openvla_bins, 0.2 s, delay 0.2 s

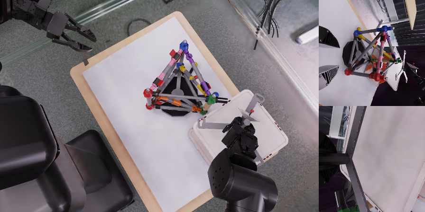R 268 57 843, 36 -33 87, -84 -53 15, 20. L -237 -215 913, 84 40 37, -33 91 -23, 31. Camera 1102, 0 -25 -97

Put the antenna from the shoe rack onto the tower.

112 111 121 127 125 114 0 128 128 128 128 128 128 87
